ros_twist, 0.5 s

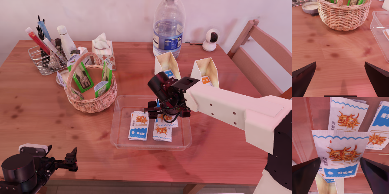R 340 -88 105, 36 0 -93, -3 100 -1, 68. L 216 271 91, 81 -14 -57, -13 -99 6, 88. Camera -20 0 696, 59 -2 -80, -3 -100 0

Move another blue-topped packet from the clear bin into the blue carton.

right_twist: {linear: {x: 0.144, y: -0.037, z: 0.030}, angular: {x: 0.02, y: -0.09, z: 0.20}}
right_gripper: {position: 0.050}
left_twist: {linear: {x: 0.000, y: 0.000, z: 0.000}, angular: {x: 0.00, y: 0.00, z: 0.00}}
left_gripper: {position: 0.088}
